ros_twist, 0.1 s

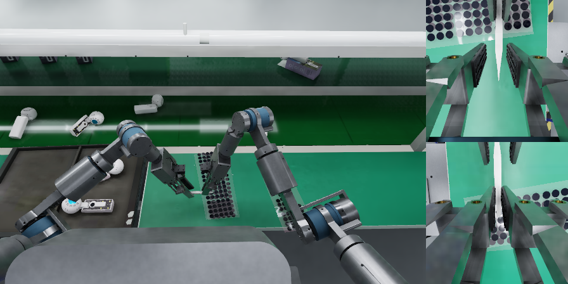R 505 -32 94, 0 26 -96, 100 0 0, 7. L 507 25 88, 2 -42 -91, -100 -3 -1, 26. Camera -8 -28 940, 66 -3 -75, -3 -100 2

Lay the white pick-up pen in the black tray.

right_twist: {linear: {x: 0.006, y: -0.007, z: 0.006}, angular: {x: 0.00, y: 0.00, z: 0.00}}
right_gripper: {position: 0.001}
left_twist: {linear: {x: 0.001, y: 0.008, z: 0.001}, angular: {x: 0.00, y: 0.00, z: 0.00}}
left_gripper: {position: 0.000}
